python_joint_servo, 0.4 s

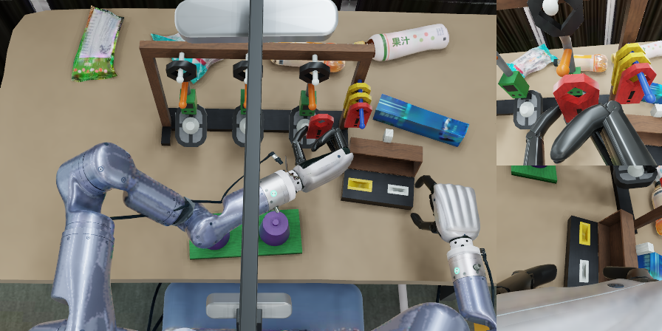R joints -34 -102 64 -101 -157 24 27, 322 -326 131, 40 54 -74, 90 -9 42, 50, tips -13 87 137, -25 123 153, -27 73 96, -43 81 86, -57 79 69. L joints -88 -95 -11 -94 46 54 131, 428 -126 224, 83 4 -55, -1 -100 -9, 41, tips 22 83 128, 44 116 145, 37 72 86, 53 78 76, 67 77 62. Camera -72 0 1278, 38 0 -93, 1 -100 0
right.servo_j([-0.602, -1.782, 1.113, -1.759, -2.734, 0.413, 0.475])
right.gripper.move(0.050)
right.move_thumb(-0.013, 0.087, 0.137)
right.move_index(-0.025, 0.123, 0.153)
right.move_middle(-0.027, 0.073, 0.096)
right.move_ring(-0.043, 0.081, 0.086)
right.move_little(-0.057, 0.079, 0.069)
left.servo_j([-1.533, -1.656, -0.195, -1.649, 0.807, 0.944, 2.278])
left.gripper.move(0.041)
left.move_thumb(0.022, 0.083, 0.128)
left.move_index(0.044, 0.116, 0.145)
left.move_middle(0.037, 0.072, 0.086)
left.move_ring(0.053, 0.078, 0.076)
left.move_little(0.067, 0.077, 0.062)

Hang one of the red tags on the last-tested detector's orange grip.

right.gripper.move(0.054)
right.move_thumb(-0.013, 0.087, 0.136)
left.servo_j([-1.513, -1.598, -0.195, -1.678, 0.822, 0.915, 2.244])
left.gripper.move(0.024)
left.move_thumb(0.022, 0.083, 0.129)
